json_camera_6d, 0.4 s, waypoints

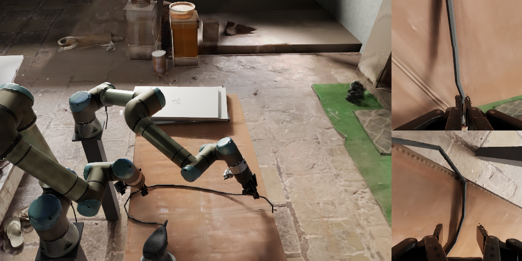R -240 254 1467, 10 37 92, -51 -78 37, 51. L 276 297 1454, 50 77 40, 38 -61 70, 6. Camera 1212, 0 -76 -65
{"right": {"position": [-0.240, 0.254, 1.467], "rotation": [-0.852, 0.510, -0.116, -0.514, -0.776, 0.367], "gripper": 0.051}, "left": {"position": [0.276, 0.297, 1.454], "rotation": [-0.777, 0.199, 0.597, 0.381, -0.607, 0.698], "gripper": 0.006}}

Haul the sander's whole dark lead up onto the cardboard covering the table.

{"right": {"position": [-0.246, 0.228, 1.399], "rotation": [-0.852, 0.512, -0.112, -0.514, -0.775, 0.368], "gripper": 0.052}, "left": {"position": [0.274, 0.293, 1.450], "rotation": [-0.776, 0.199, 0.598, 0.382, -0.606, 0.697], "gripper": 0.000}}
